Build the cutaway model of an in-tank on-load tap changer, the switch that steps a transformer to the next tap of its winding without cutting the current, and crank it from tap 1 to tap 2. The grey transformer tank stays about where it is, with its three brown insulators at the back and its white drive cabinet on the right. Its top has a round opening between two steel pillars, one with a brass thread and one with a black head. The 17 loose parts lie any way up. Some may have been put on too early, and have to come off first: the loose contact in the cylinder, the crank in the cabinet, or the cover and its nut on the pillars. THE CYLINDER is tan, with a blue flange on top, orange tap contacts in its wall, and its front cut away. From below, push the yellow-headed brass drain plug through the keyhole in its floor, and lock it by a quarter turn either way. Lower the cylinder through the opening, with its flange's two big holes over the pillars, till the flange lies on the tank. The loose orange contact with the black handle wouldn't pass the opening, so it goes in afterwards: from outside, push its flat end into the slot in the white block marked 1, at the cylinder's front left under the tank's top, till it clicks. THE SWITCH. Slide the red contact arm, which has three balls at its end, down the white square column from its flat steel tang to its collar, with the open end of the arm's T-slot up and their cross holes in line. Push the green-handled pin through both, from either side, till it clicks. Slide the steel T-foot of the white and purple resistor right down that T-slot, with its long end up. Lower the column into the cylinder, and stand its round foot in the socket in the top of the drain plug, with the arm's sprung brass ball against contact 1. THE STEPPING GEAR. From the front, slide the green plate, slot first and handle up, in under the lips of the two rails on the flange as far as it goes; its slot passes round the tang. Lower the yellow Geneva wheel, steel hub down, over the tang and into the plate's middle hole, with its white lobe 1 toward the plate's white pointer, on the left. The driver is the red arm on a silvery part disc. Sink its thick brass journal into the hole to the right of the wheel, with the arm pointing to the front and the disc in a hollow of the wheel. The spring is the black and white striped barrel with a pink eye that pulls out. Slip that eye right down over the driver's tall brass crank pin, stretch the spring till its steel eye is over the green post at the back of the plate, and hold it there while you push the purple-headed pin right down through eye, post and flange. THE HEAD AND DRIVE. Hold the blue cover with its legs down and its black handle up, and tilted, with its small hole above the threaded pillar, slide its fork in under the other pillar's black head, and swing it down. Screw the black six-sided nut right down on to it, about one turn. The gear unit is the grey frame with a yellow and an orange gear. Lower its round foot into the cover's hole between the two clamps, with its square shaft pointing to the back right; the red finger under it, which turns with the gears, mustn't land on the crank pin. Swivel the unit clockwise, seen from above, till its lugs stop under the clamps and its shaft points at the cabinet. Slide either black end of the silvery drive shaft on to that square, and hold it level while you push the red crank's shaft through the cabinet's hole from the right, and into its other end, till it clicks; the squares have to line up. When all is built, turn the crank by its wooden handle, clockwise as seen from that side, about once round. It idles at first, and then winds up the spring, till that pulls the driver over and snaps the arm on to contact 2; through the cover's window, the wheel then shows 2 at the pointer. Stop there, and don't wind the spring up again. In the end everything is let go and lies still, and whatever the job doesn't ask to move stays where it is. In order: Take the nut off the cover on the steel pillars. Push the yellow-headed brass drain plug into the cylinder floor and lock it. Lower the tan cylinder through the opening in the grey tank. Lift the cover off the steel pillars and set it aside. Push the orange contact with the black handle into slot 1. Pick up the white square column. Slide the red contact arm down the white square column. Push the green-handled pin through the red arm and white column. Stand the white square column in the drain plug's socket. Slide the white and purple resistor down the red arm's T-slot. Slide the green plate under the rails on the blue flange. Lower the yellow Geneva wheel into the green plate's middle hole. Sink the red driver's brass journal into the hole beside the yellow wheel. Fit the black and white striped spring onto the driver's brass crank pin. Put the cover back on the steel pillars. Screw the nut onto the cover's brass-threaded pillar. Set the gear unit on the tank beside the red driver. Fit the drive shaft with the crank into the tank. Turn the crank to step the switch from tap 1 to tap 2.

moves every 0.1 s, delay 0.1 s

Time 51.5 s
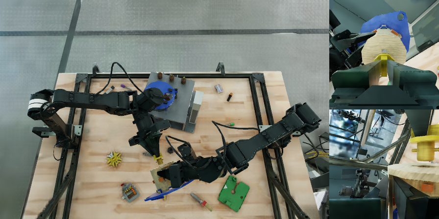C564 R492685278407535498532588535004 L492689292537522410441581495009

L502501496
L502501495
L502502496
L502501495
L502501496
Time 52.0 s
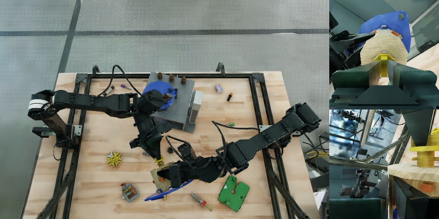C564 R492685278407535498532588535004 L493690290537522410441581495009

L502501495
L502501495
L502501496
L502500496
L502501495
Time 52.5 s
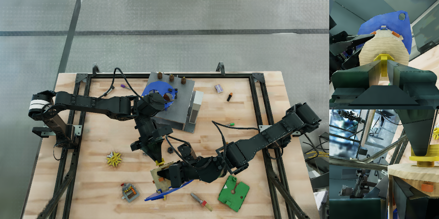C564 R492685278406535498532588535004 L494690287537522410441581495009

L502501495
L502501496
L501500498
hold
hold
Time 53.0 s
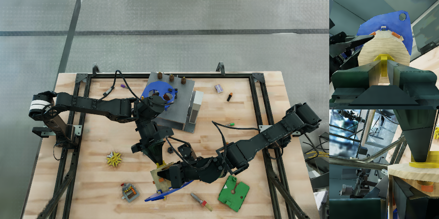C564 R492685278407535497532588535004 L494691286537522410441581495009

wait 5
L500500500498498506492
L501500500495497513492
L501500500491495523492
L502499500488494529492
L502500500487493533492
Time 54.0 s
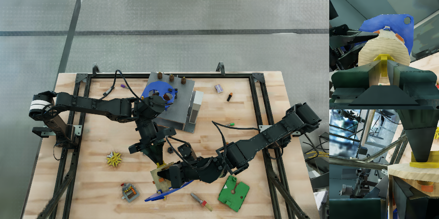C564 R492685278407535497532588535004 L495690286537522410426565485009

L502499500487493532492
L502500500487493531492
L502501500487493532492
L502500500488493532492
L502500500488493532492
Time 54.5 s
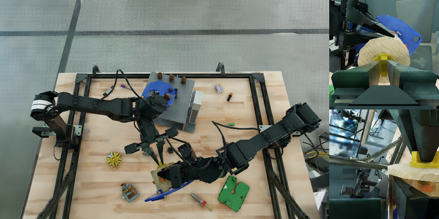C564 R492685278407535497532588534004 L496690286537522410407511465009

L502501501487493532492
L501501501487493532492
L501502500487493532492
L501502501490494532492
L501502501495498519492
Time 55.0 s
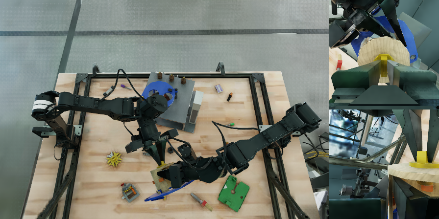C564 R492685278407535497532588534004 L496690286536522409422454458009

L501501500499500506492
hold
hold
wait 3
L499500500500500500514
L500500501500500500511
